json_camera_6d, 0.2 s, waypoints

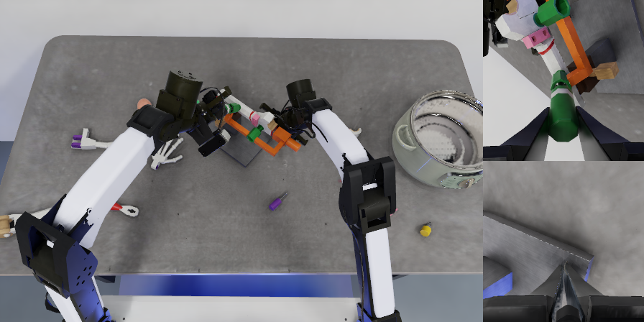R 78 -85 1043, -46 14 88, 74 61 29, 0. L -54 -116 830, 42 -21 89, -75 47 46, 22. Camera 928, 2 -43 -90
{"right": {"position": [0.078, -0.085, 1.043], "rotation": [0.497, -0.780, 0.382, 0.735, 0.611, 0.293], "gripper": 0.000}, "left": {"position": [-0.054, -0.116, 0.830], "rotation": [0.514, 0.857, -0.041, -0.750, 0.472, 0.464], "gripper": 0.022}}

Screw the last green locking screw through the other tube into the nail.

{"right": {"position": [0.079, -0.082, 1.046], "rotation": [0.498, -0.776, 0.387, 0.741, 0.613, 0.274], "gripper": 0.000}, "left": {"position": [-0.059, -0.112, 0.818], "rotation": [0.524, 0.850, -0.056, -0.741, 0.487, 0.462], "gripper": 0.000}}
